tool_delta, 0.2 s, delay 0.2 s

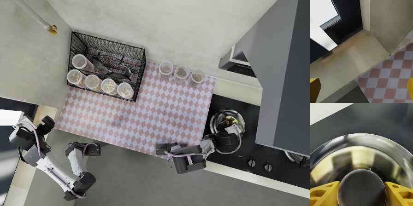R 440 1069 -7, 67 59 44, 55 0 -83, 47. L -636 910 4, -50 71 50, 76 7 65, 94. Camera 1113, -2 99 13, 100 2 0

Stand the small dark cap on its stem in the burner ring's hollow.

R499498501501499500485
